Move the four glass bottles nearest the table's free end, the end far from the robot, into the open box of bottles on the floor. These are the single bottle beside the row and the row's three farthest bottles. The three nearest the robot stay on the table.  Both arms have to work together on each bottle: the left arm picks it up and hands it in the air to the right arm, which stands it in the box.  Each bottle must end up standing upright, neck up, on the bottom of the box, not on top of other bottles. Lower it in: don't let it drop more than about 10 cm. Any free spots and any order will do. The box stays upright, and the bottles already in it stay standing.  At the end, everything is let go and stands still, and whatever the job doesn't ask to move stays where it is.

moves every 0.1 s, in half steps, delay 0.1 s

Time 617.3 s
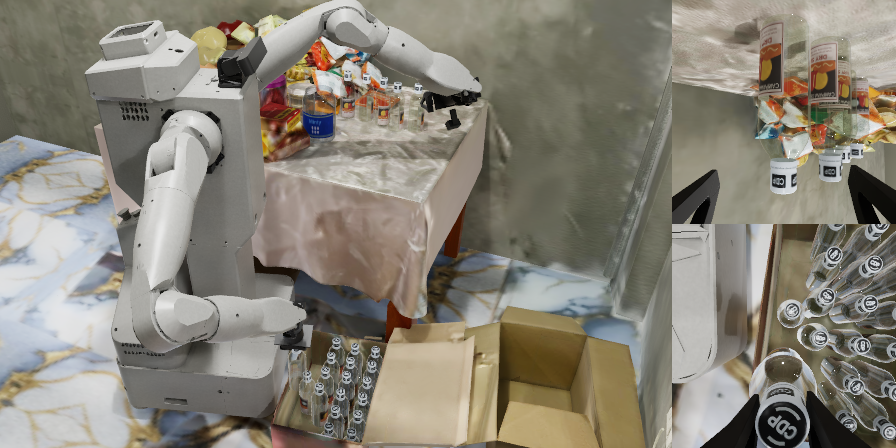C534 R471828566504592539599501489029e408719478 L578703726462550578411501455079e505622680

R501494514 L500508500
R501494512 L498508502
R503494512 L498508502
R503494508 L498508502
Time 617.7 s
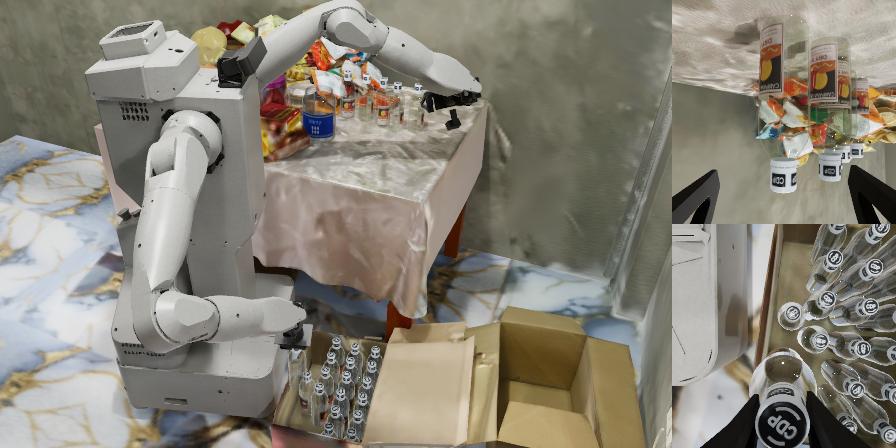C534 R471828567504592539599501489029e408719478 L578703726462550578410501455079e505622680

R503494506 L500508502
R502494504 L500508502
R502496504 L498508502
R502496504 L498508502
R502496504 L500508500
R502496504 L498508502
R502496504 L498510502
R502496504 L498508502
R500496504 L500508502
L500508502
L498508502
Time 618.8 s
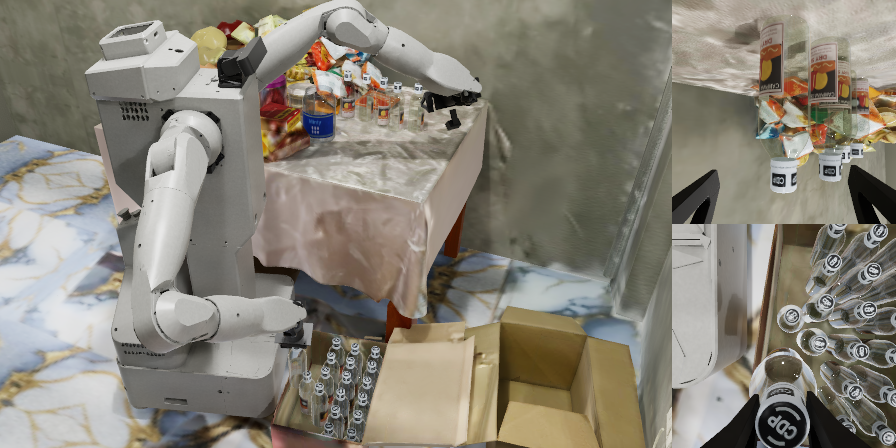C534 R471827568504592540599500489029e408719478 L578703726462550578410501455079e505622680

L498510502
L498508502
L498508502
L500508502
L500508502
L498508500
R498522496 L495518507
R495542494 L494524515
R493566495 L490534519
R488576497 L486540522
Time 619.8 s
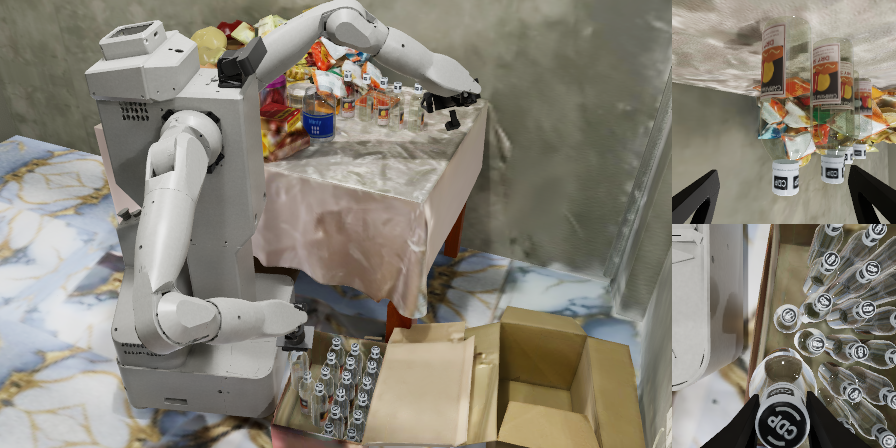C534 R472833567505592540599499489029e408722479 L578705727463550579410502457079e506622681

R488574503 L485540526
R494572505 L485542528
R496576502 L485542530498502504500e507512505
R502578502 L483546530e506512503
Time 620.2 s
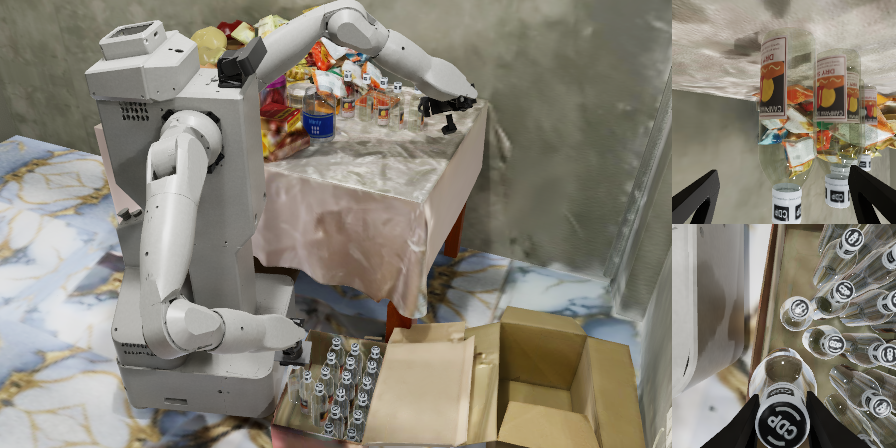C534 R470848567504591540599501489029e410729483 L577711731464550578410501457079e506624683

R498550502 L484532522
R494550503e496534523 L488528519
R497560506e497542528 L488526521
R498580498 L485530528
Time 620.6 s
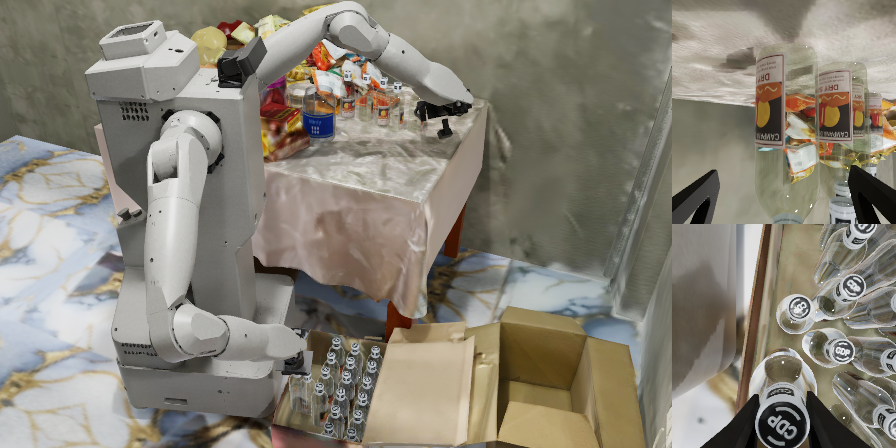C534 R472858567505591541599499489029e411736487 L575715735464549579409501458079e507625684

R488558499 L486524522
R489552507 L484522522
R495562509 L485524528
R502564502 L483522528
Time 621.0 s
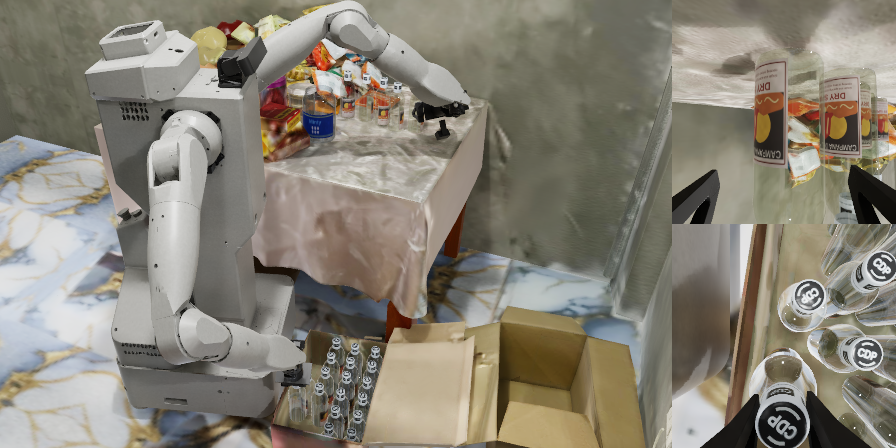C534 R469869567504591541599501489029e411742492 L573718738464549579409500458079e507625686

R498554500 L481522532
R494544505 L480524534
R494540503 L481522532
R496534500 L483518528
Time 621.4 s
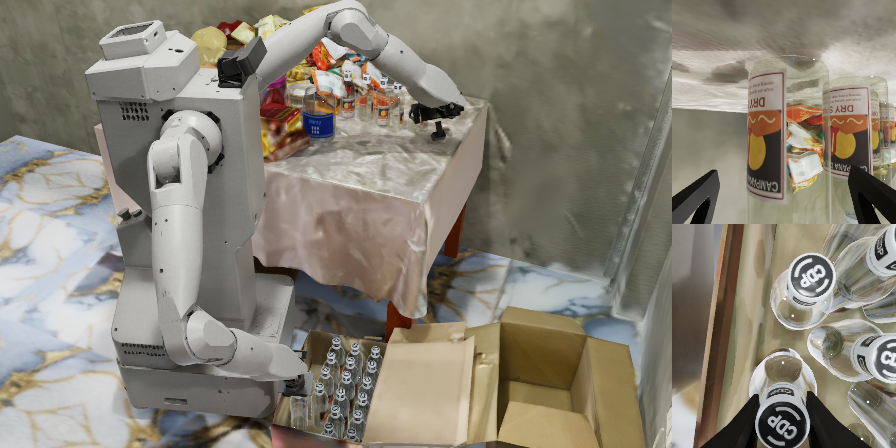C534 R470879567504591540599501489029e413748497 L571721742464549579409500458079e507626689

R496518502 L490514517e502504498
R496508500 L493510509e503504494
R496508498500500500514 L497506506500500502460
R496508498500500500514 L498508500498502502460
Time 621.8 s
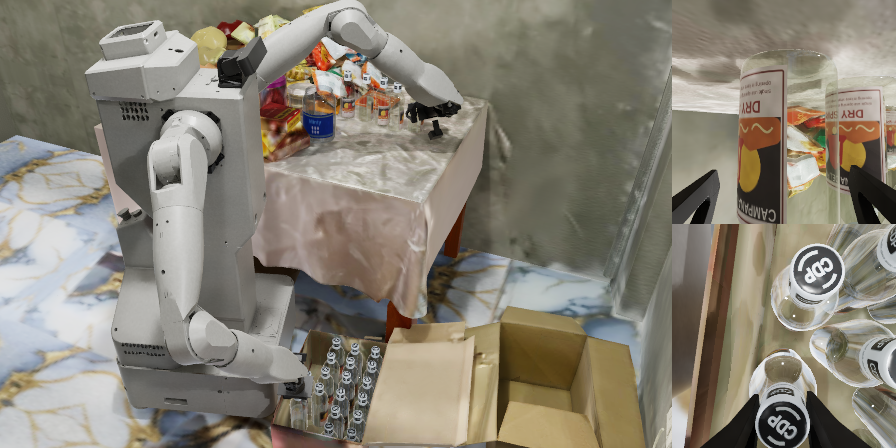C534 R470881567504591541599501489029e413750498 L569722746462550578410500456072e507625691

R498506500498500500513 L498508498498502502460
R495508494 L500508500498504502460
R493508493 L500508502500504502460
R493508493 L500508502500502502460
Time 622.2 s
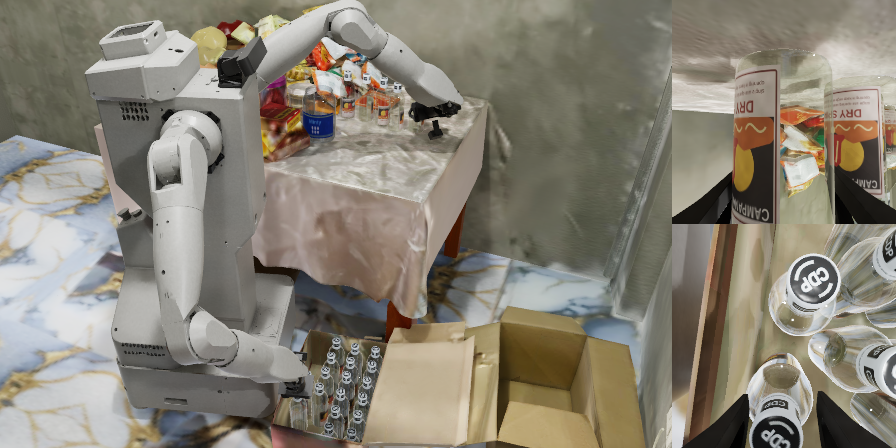C534 R470881568504591542599500489041e413750498 L569722746462550578410500456054e507625690

R493508493 L500508502
R493490493 L502484500
R493472493 L502462500
R496440496 L512434479498506504490
R502422482 L522402465502512502490
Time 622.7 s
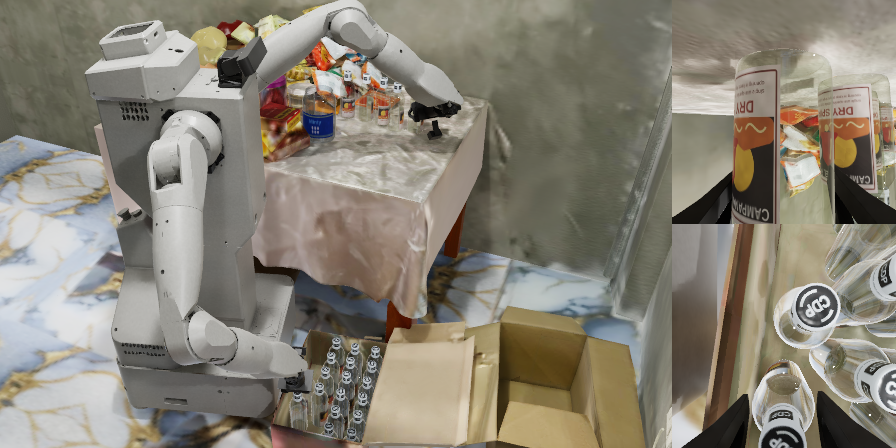C534 R470875572504591542599501490041e412747496 L568720743460550577410495457054e506623688

R512420477500500498516e478454460 L524414457506524499490
R518428480502500498516e481462468 L513446452508530501490
R511442487500500500509 L499476456507528505490
R495448492500498504500 L490492459505526510490e479472490
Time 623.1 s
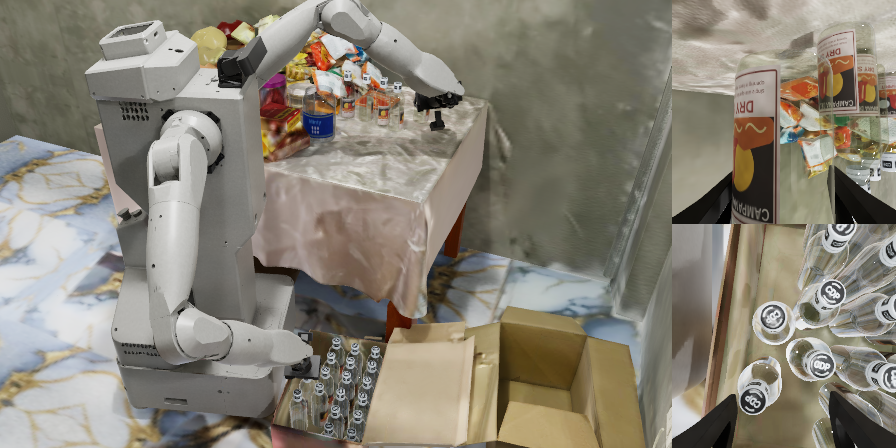C534 R476858569507590544599498489057e410740490 L570709733473548583404496472054e501615682

R509442493502500500500 L494490460507530507490e478470498
R517442488502500498500 L499480470506528503490
R527440485502500498500 L495478474506526503490
R525438487 L495482468507528505490
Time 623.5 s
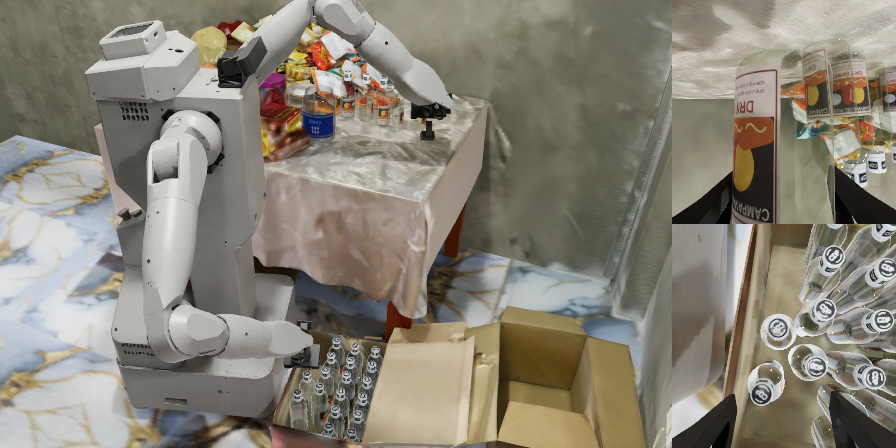C534 R477848571506588547599499490057e409735486 L568710726485546588401491488054e498611680

R521442490502502500500 L498486460505528506490e478474498
R521440492502500498500 L497488454505528506490e478476504
R519438490502500498500 L496486464506528503490
R519442490 L492488477506524503490
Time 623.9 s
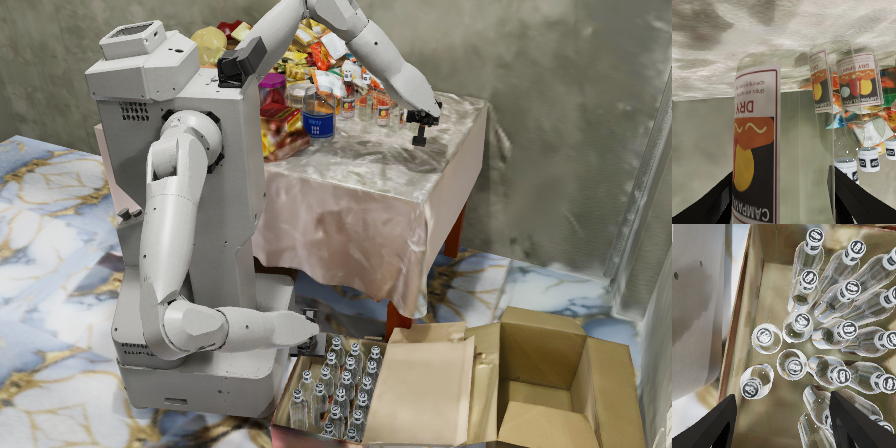C534 R482833571507586550599498490057e410728482 L567710714503543590402486510054e494606678

R523440490502500498500 L495486470506526503490
R523438490502500500500 L497486456507530505490e478478504
R521442490502500500500e491478489 L499486454505528506490e481480510
R525440489502502498500e491480491 L496490462502526504490
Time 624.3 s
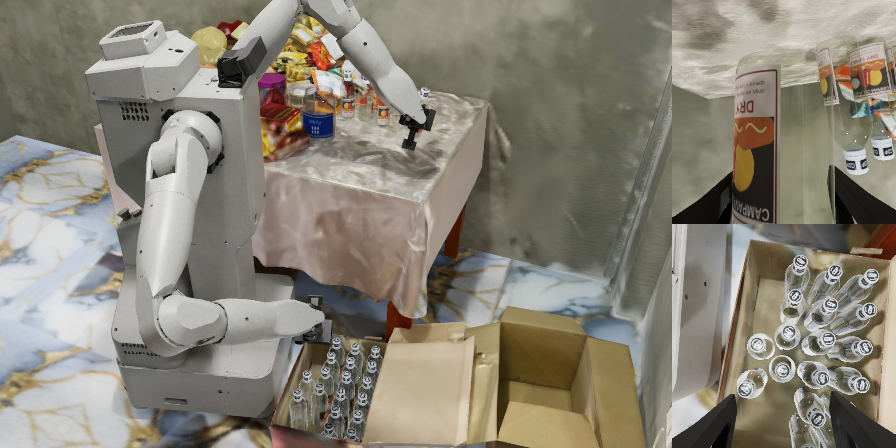C534 R486821571508585552599497490057e410723480 L566709707517541590405482527054e490603677

R517442492502502500500 L491490475504526504490
R500454496502500504500 L493490469507526505490
R513448493502500500500 L496490458505526506490e485486512
R527436491502500498500 L499490452505530506490e486486518
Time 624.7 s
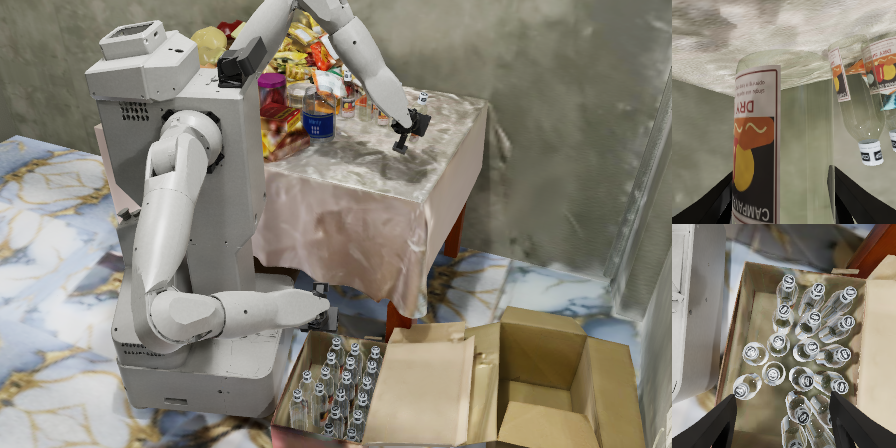C534 R490808572509583555599497489057e409719478 L564709698533540586414476544054e487600677

R527438491502500498500 L496492462502526504490
R525440491502502498500 L489492475505522506490
R521440492502502500500 L492490465507526505490
R517444492 L496490458504528504490e488488517
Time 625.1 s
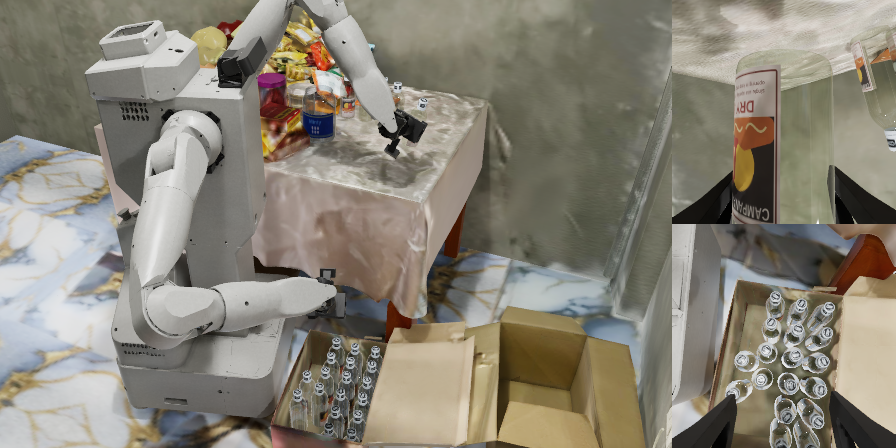C534 R495796572510581558599495489057e410715476 L562710691544541580423472557054e485598677

R525442491502500498500 L497490454504528504490e490490523
R525438493504500498500 L496494460503526506490
R523442493 L491494475505522506490
R523440492502502498500 L494492462505526506490
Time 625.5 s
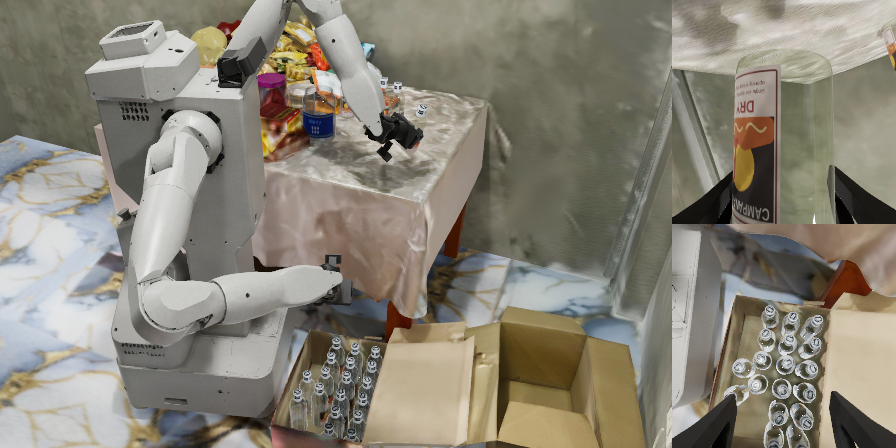C534 R500783572511579560599494489057e411711475 L561710681558541571437468570054e483596679

R523438493 L495490454505528506490e490490517
R521442492502500498500 L495490456504526504490e492492521
R525440493 L494494460502526504490
R526438495504502500500e504496500 L491496469505524506490
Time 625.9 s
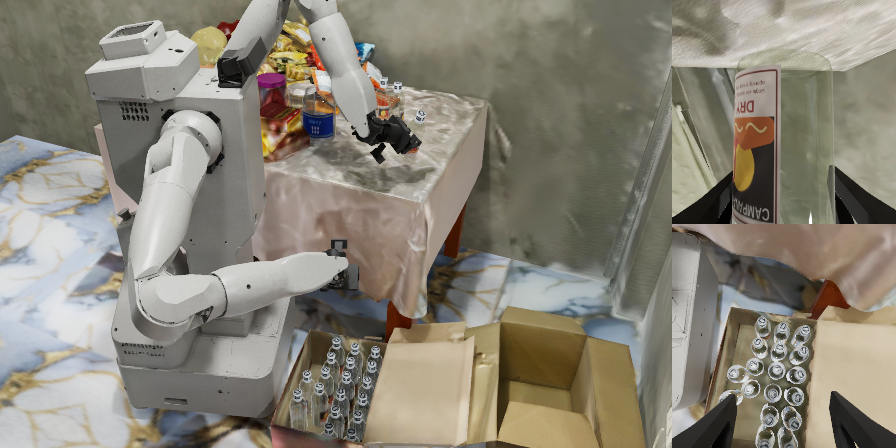C534 R505769572512577563599493489057e412708474 L559710670570543557455464582054e481594680

R526442495e504500500 L492492465505524506490
R522448496504502500500 L495490456504526504490e492492517
R510454499 L495490454504528504490e492494521
R520446498502500500500 L494496460503526506490
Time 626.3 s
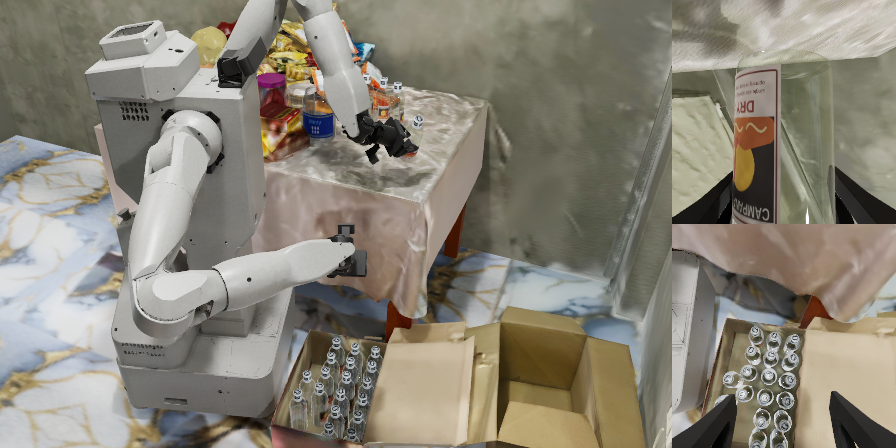C534 R508757572512575565599494488057e414706474 L557709660578545543474460588054e479593680

R532432497503500494500 L492496467503524506490
R528436499504502498500 L494492460504526504490
R524444499504502500500 L496490460504524504490
R526440499 L494492458504526504490e494496519
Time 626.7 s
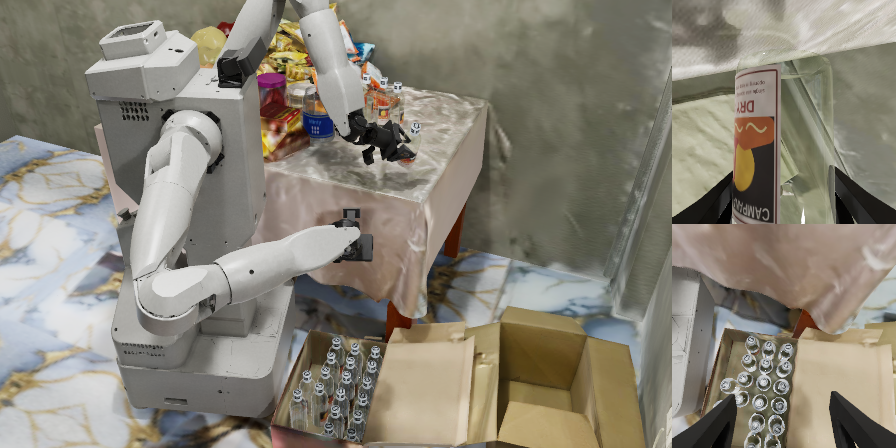C534 R513744572514573567599491488057e416705474 L555710654582548532489458590054e478592682

R528436497504500500500 L493492456504526504490e494496523
R530438497504502498500 L494496460501524506490
R530440497504502498500 L494496462503524506490
R528438499504502500500e525514509 L494492458504526504490
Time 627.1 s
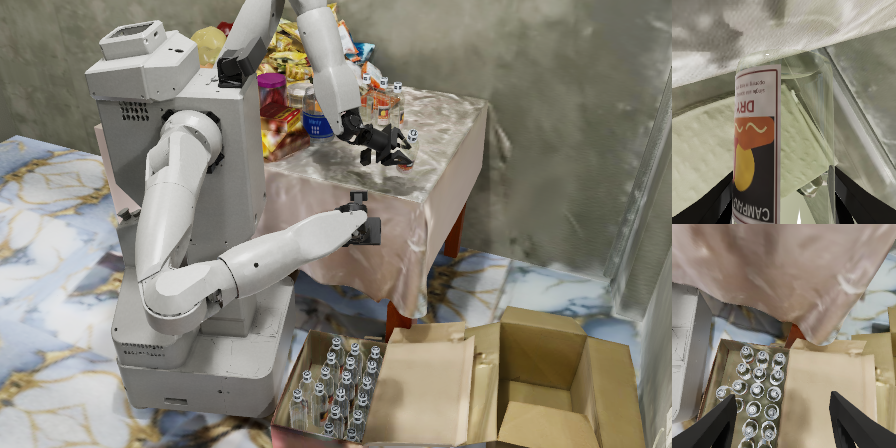C534 R518730572515571569599490488057e421705474 L553711644584552516511455589054e477591684

R528440499504502498500e527516509 L496490458502524504490
R526442501506500497500 L496490458502526504490
R524448499 L494492458504526504490
R528442499504502500500 L494490460504524502490
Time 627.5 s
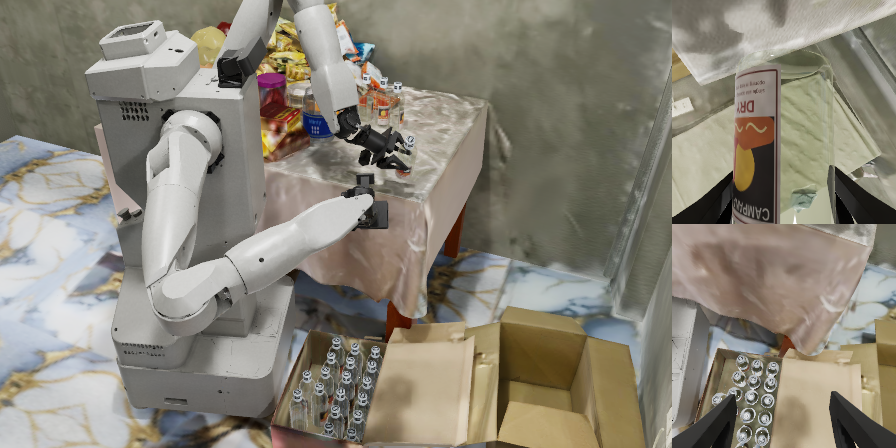C534 R522719573516568571599490488057e426707476 L551711635583555502528455585054e475590684

R530432501506502497500 L496490458502524504490e497498514
R528432499506502499500 L495492454502526504490e500500516
R530438499 L496492458500524504490
R531438509504502498500 L498494460502524504490
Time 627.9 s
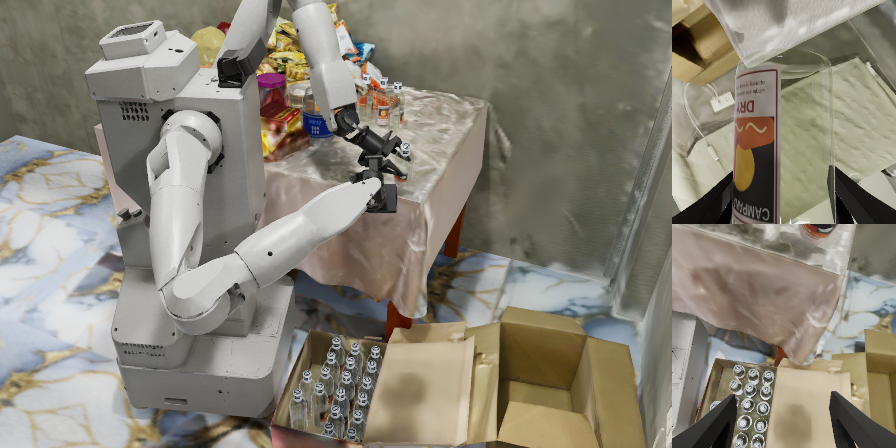C534 R527704573517566574599489487057e434707478 L549711624580559486547455576054e474589685

R532436517506500497500 L496494458504526504490
R528442519506500497500 L498490458502524502490
R527450527 L500488460502522502490
R525462531504502498500 L500490466502518502490
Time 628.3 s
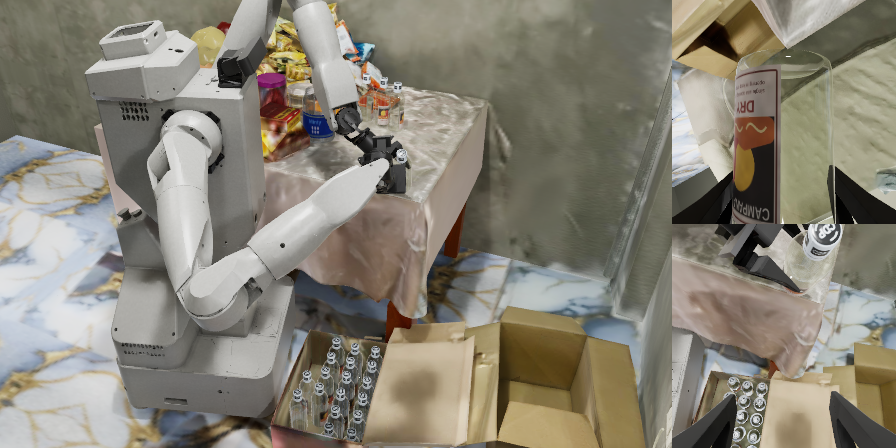C534 R532693576518563576598488487057e441707481 L547712617574563475560456566054e474589685

R522468534 L501490472502516502490
R519480526504500500500 L502490478500512500490
R516490514e517486504 L504490485500508500490
R513492513e512482501 L504492485500508500490
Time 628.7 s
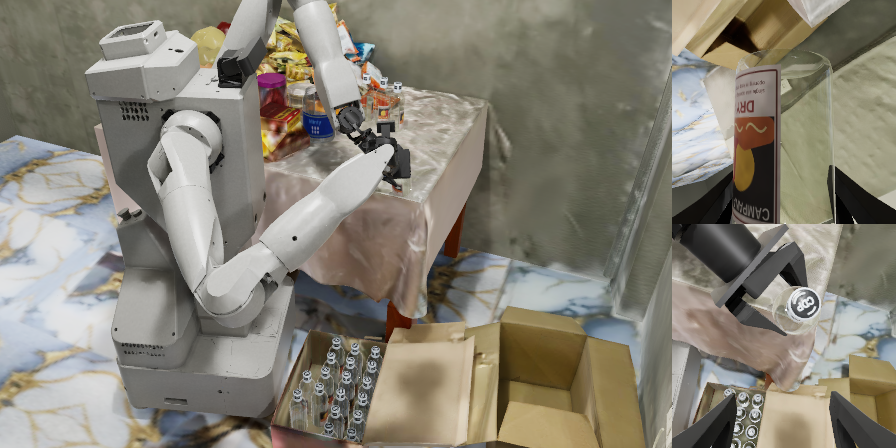C534 R534687583518560578598487488057e449708484 L546712612569565468568457559054e474589685

R509490511 L504492485500508500490
R513486507 L504492485500506498490
R513492509 L503494488500506498490
R511496511502502500500 L501496488500506500490
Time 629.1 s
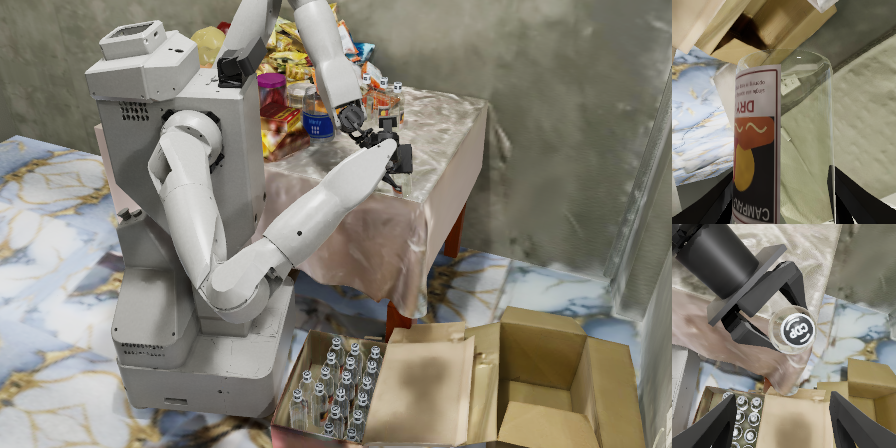C534 R536685586518560578598487488057e452705485 L545711609567565464572457555054e474589685

R511498511e506486499 L503496486500506500490
R509500511e504480498 L505494487500506500490
R506496503 L505494491
R508492495 L504496496
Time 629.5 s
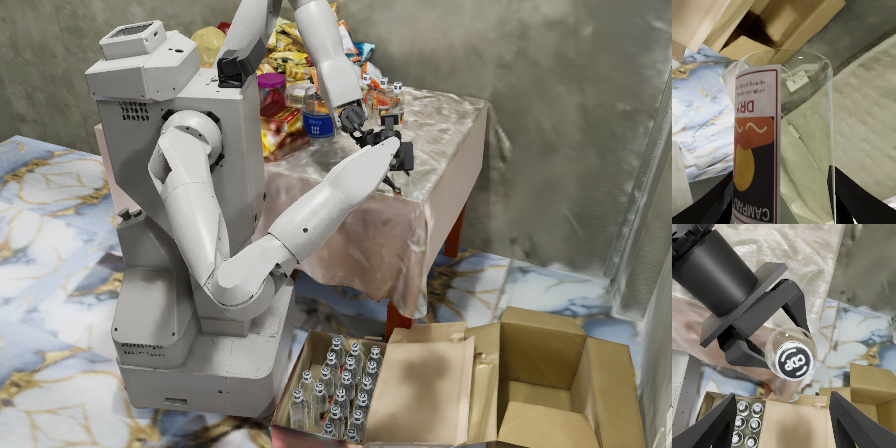C534 R536685589518559578598487488057e453704486 L545711607564566461575458551054e474589685

R507500493 L506496497
R505504493 L504496500
R504502496 L506496499
R504504496 L506494499
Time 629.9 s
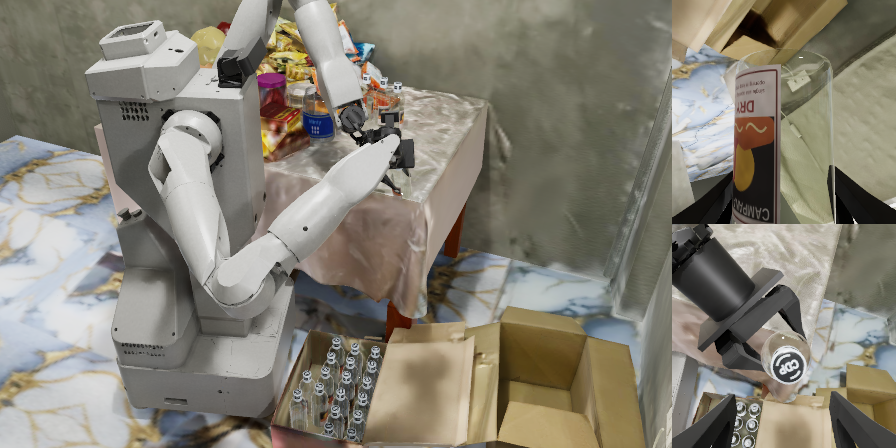C534 R537684589518559578598486488057e454704486 L545711607564566461575458551054e475589685

R504504496 L506494499
R504504496 L506494499
R504504496 L506494499
R504502496 L506494499
R504502496 L504496500
R502502498
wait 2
R507508513
R513514527
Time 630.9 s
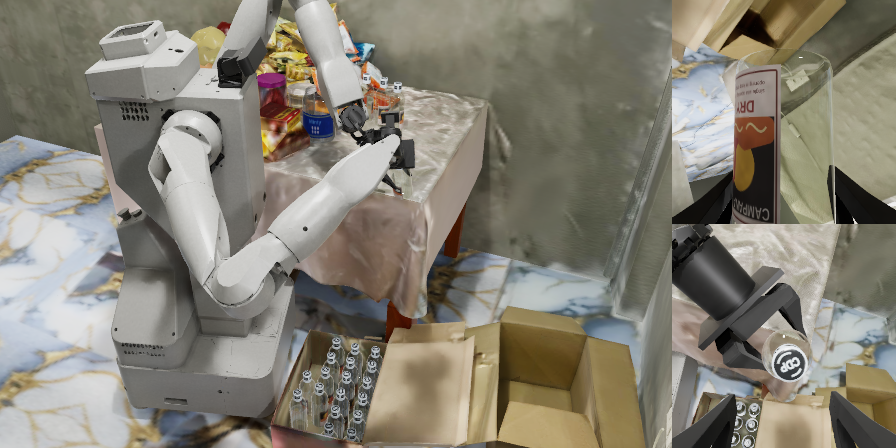C534 R537684589519559578598486486057e455704486 L545711607564566462574457552054e475589685

R514524541
R512528553500498502500
R509526545e522502514
R506522534e513494507
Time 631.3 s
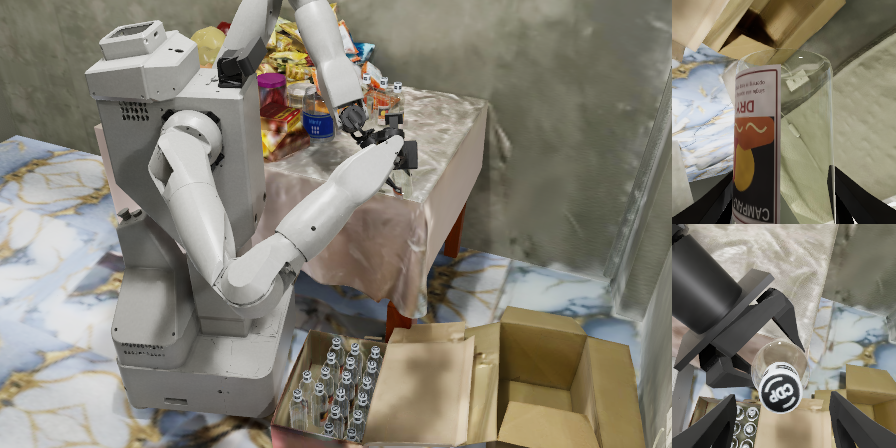C534 R540690597518560578598488486057e458706489 L545711607564566462574457552054e475589685

R502504516
R502490504
R500494502502500500460
R500498502500500500460
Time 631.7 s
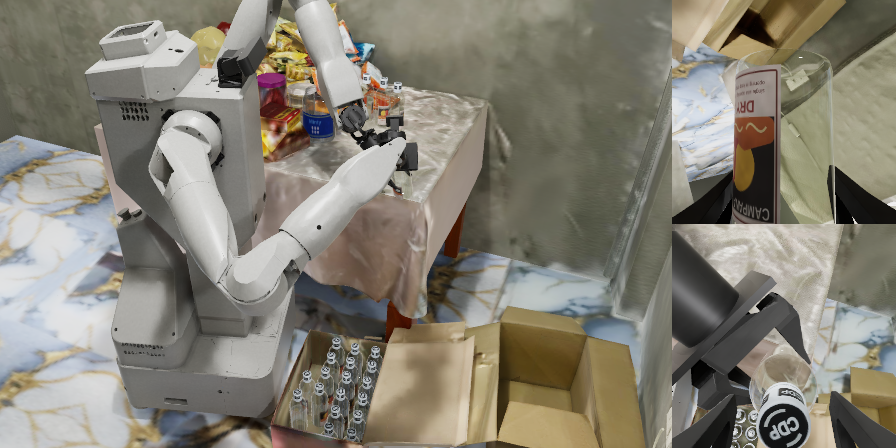C534 R541691599518560578598488487043e459705490 L545711607565566462574457552054e475589685

R500500500500500500460
R500500500500500500472
R500500500500500500471
R500500500500500500471
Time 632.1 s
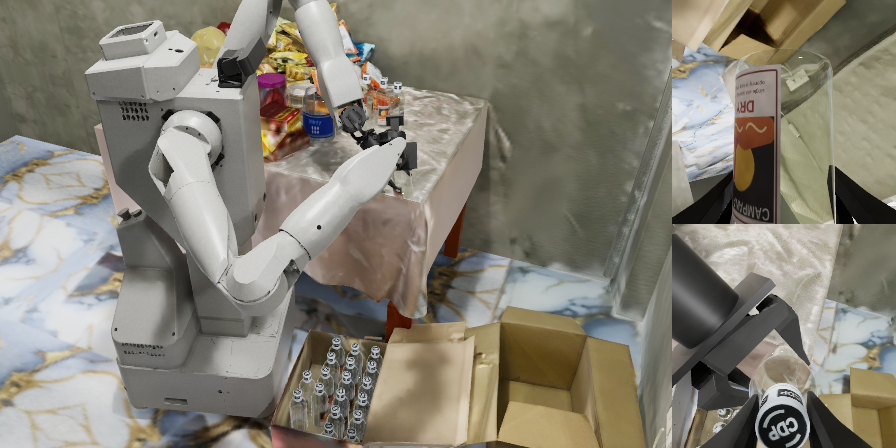C534 R541691599518560578598488486029e460705490 L545711607564566461574457552054e475590685

R500486500 L500512500
R500472500 L500524500
R500476500 L498522502502500500537
R500480498 L493518511504500502537
R504486496e497472490 L477514529505500506532e494498521
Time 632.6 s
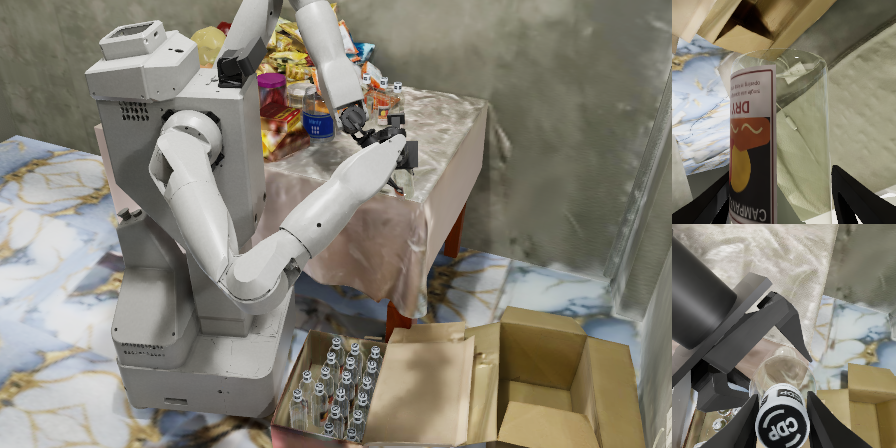C534 R541690598519561577598488485029e460704490 L547710605567563460573456553068e475590685

R507486493e495468488 L458512539505502508511
R510480483 L452506559503494506500
R515474470501500494490 L455500571500488504500
R511484473 L457502565500488504500
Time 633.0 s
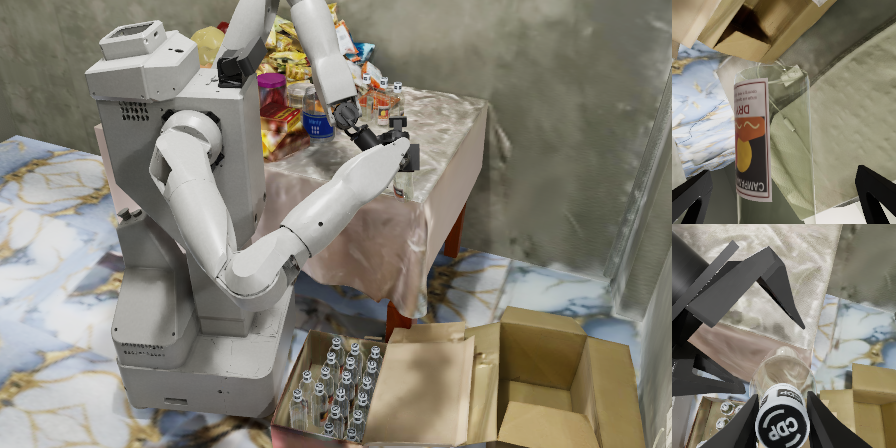C534 R542691597517561577598489486029e459701488 L541708612568562461572455554088e471588690

R494496460500500498490 L473508565498480502500
R478502444498498498490 L487512566496470500500
R481502450e454476469 L489518549498478504500
R481516458498502500490e455480473 L491520543500482504500
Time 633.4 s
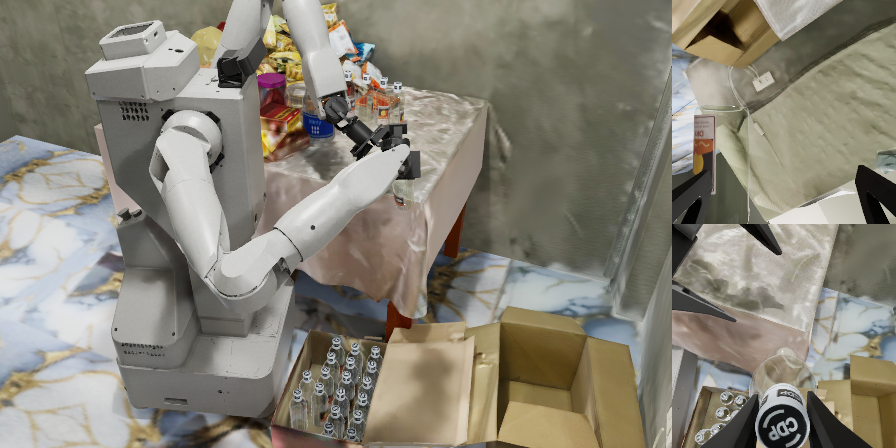C534 R541694588517563576599490487029e453700485 L539706624575558470561455566088e467585695

R476528464496502498490 L493520549498476502500
R469524475496498498490 L493520549498476502500e512508515
R470540481496498500490 L491522547498476504500e512510517
R472550481496498500490 L493520551496474502500
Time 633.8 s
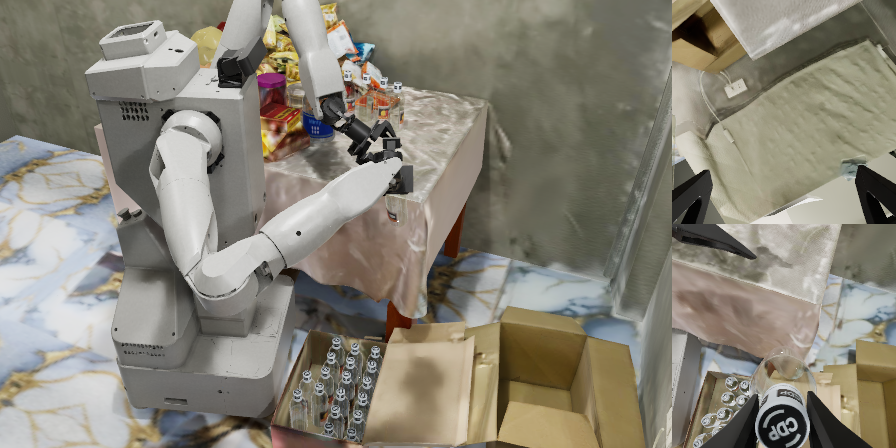C534 R536701582516566573599490487029e445698480 L540705632582555481547455576088e467586697

R476546484 L493524545496478504500
R473548489496498502490 L491524545496478504500
R473550489 L494524553496474502500
R475544491498500500490 L493524547498476504500
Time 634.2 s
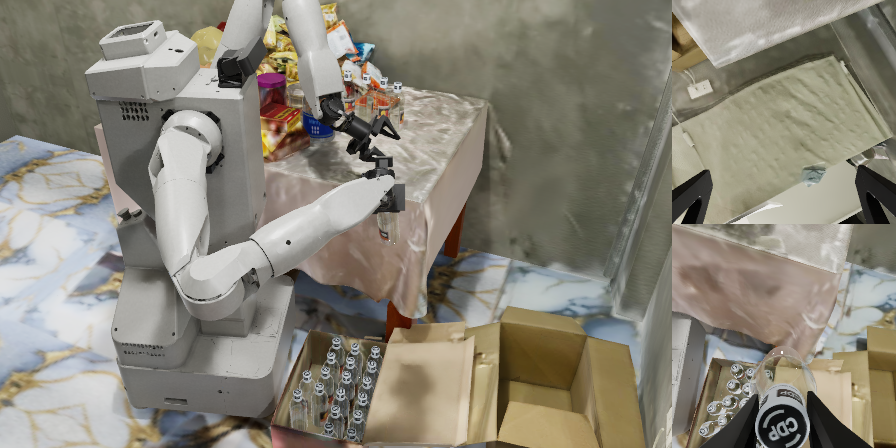C534 R531714579515569570599491488029e437699477 L542703642586550496529458586088e468587699

R475548489496500500490 L491526545498478504500
R475552489496500500490 L493522549496474502500
R475544491498498500490 L493522547496476502500
R473548491496498500490 L493524545496478504500
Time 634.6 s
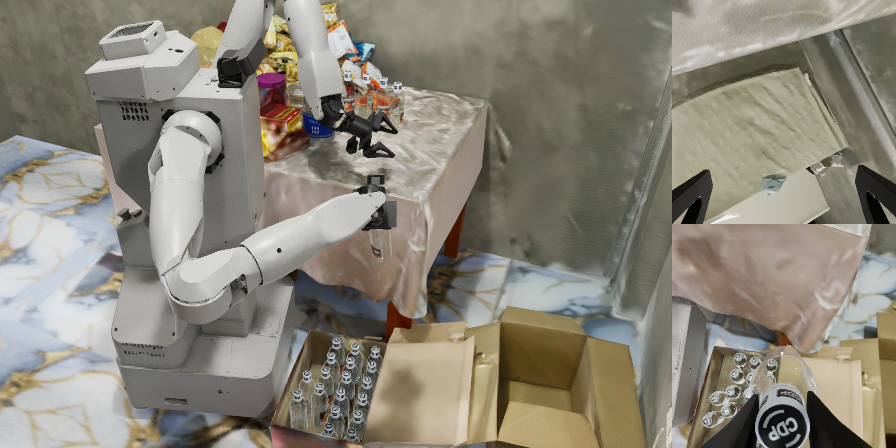C534 R526727576514572568599493488029e431699475 L543703650587548509512461591088e469588700

R473550491496498500490 L495522549496476502500
R475544493 L495522547496478502500
R473548491498500502490 L495524545496478504500
R475552491496500500490 L495522547496474502500
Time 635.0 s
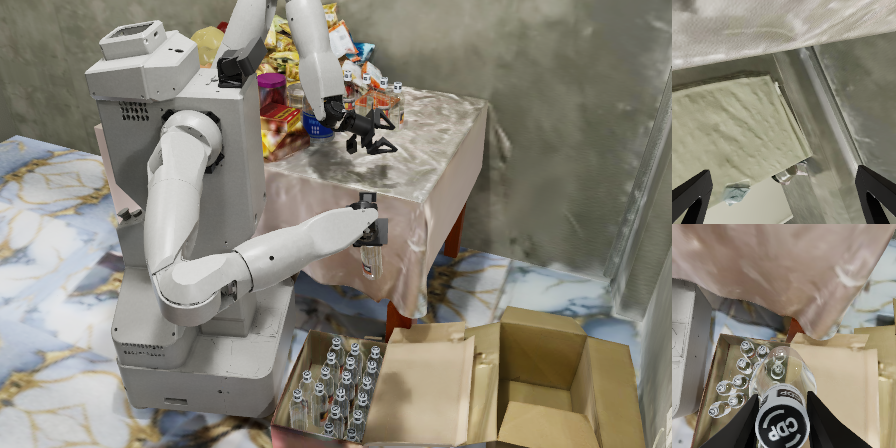C534 R521737574513575565599493488029e427700474 L543704658587546520497464593088e470589702

R477546492496498500490e478512498 L495520545496476502500
R473548493496498500490e478512498 L494522543496478502500e518516514
R471554493498498500490 L497520549496474502500
R469550495498498502490 L497522545496476504500
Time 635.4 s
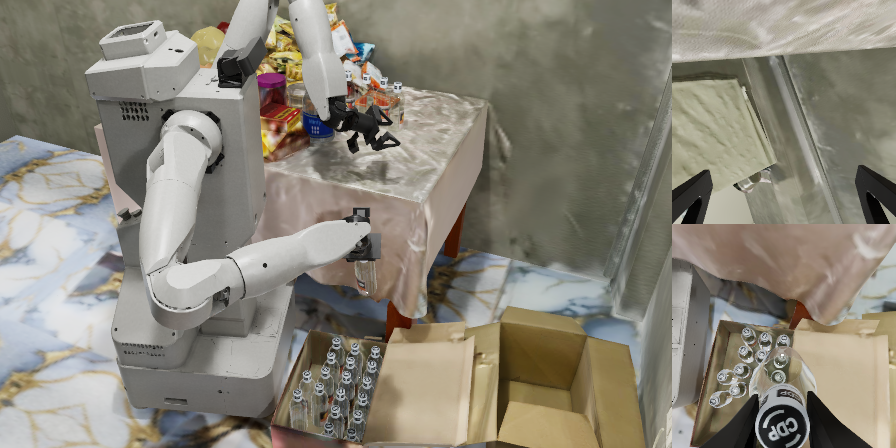C534 R517748571513577562599493488029e422702474 L544703667583544534479468592088e472590703

R473550493496498502490 L496522543496478502491
R477550492496498500490 L497518547496476500491
R479544494 L495520545496478502495
R473548493498500502490 L496520543496478502500
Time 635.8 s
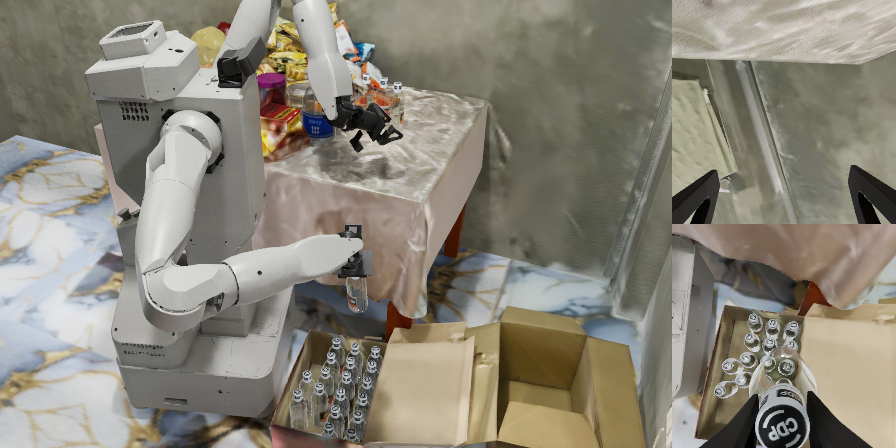C534 R512760569511580559599495489029e419702473 L545703676577542547462473588079e474592706

R473552491496500500490 L497518547494476503500
R477548490 L496520543496478502500
R473550493498498502490 L496520543496476502500
R475552493496498502490 L497520545494474503500e517520524
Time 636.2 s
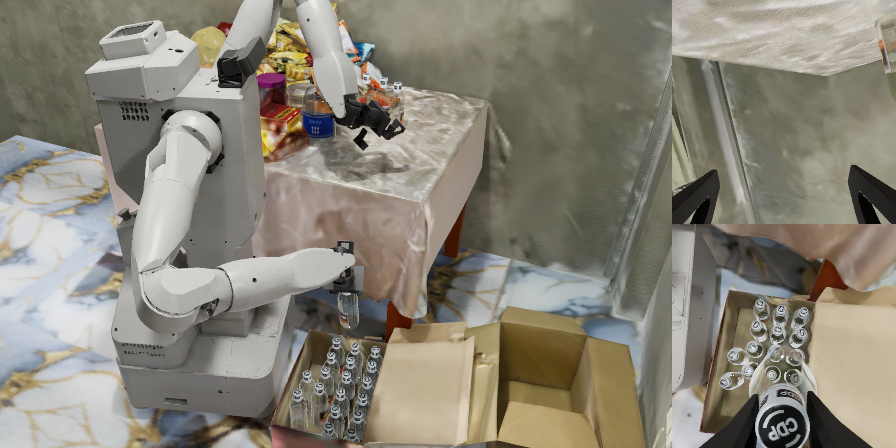C534 R506772566510582556599496489029e416703473 L546703684570542558446478581079e475593709

R481548492 L498518542494478503500e515520527
R477548494498500500490 L499520544494478501500
R476552497496498500490 L497518549496474500500
R475548495 L496518541496478502500
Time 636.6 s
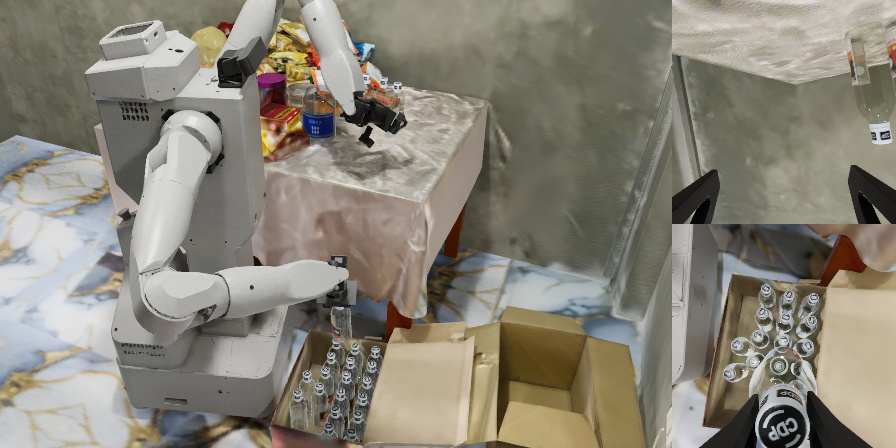C534 R501783564509585553599496489029e414704473 L547703693560542568431483570079e476596713

R477552494498500502490 L498518540496480502500
R477554494498500500490e488522505 L499518546494476501500
R479548494496498500490e488522505 L498518542494478501500e511520525
R474556497496498502490 L498518540494478503500e511520525
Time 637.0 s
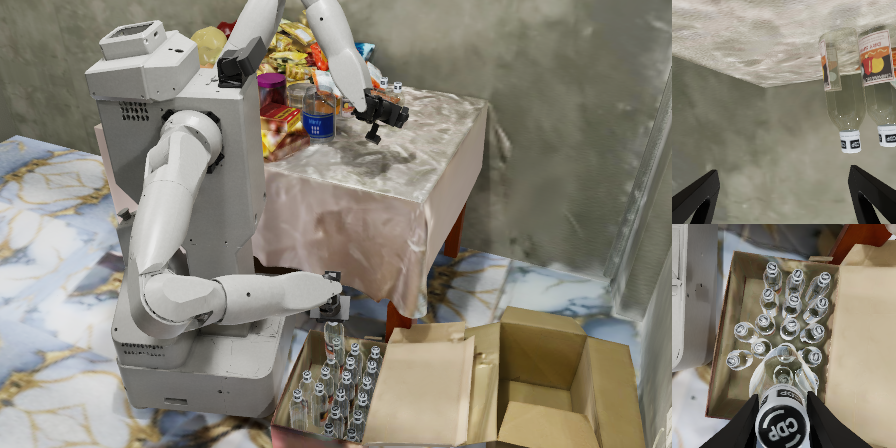C534 R497795559509587548599496488029e411707474 L548702702547543577418489556079e477598716

R464566500498498504490 L499518544494476501500
R472554501498498502490 L498518542496478500500
R480550498498500500490 L498518542496478502500
R482552498498500500490 L499516544494476501500
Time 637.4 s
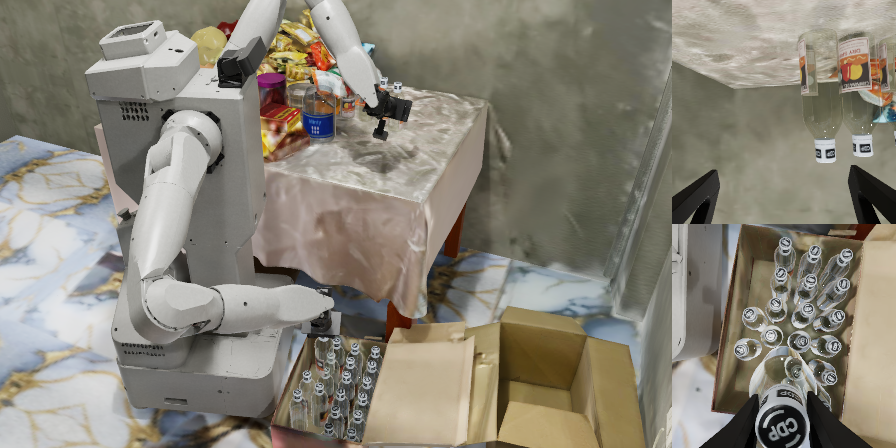C534 R491807558506589545599499489029e410710475 L549702710536544582410493543079e478600720

R480550498498498502490 L498516542494478501500
R476546501498498502490 L498516540494478503500e506502495
R482538502498498500490 L498516534496480502500e507498487
R488532503 L501510530498486500500
